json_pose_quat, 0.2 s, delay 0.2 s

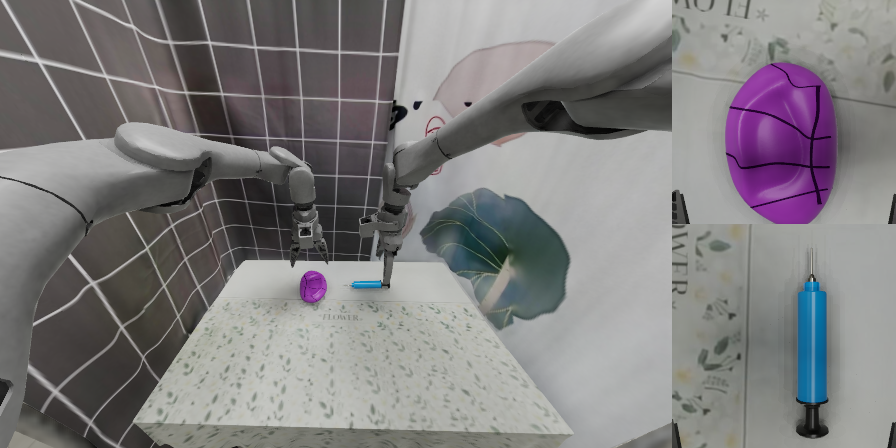R 575 -137 145, 9 1 -100, 100 1 9, 119. L 609 127 136, 9 1 -100, -14 99 0, 118. Base. Camera 45 23 614, 88 1 -48, 1 -100 -1
{"right": {"position": [0.575, -0.137, 0.145], "rotation": [0.029, 0.702, 0.711, 0.032], "gripper": 0.119}, "left": {"position": [0.609, 0.127, 0.136], "rotation": [0.043, -0.070, 0.997, 0.002], "gripper": 0.118}, "base": [0.000, 0.000, 0.000]}

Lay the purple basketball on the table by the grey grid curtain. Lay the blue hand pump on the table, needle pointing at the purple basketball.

{"done": true}
